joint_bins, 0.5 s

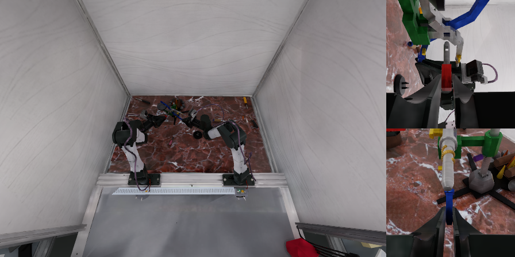R joints 34 122 57 61 -26 -3, 410 62 100, 50 87 -5, 87 -50 3, 8. L joints 7 116 34 87 52 -96, 397 203 146, 71 -70 6, -3 5 100, 11. Camera -178 4 964, 51 -1 -86, 0 -100 1

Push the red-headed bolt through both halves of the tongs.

128 128 128 128 128 128 0 127 129 130 126 127 128 0
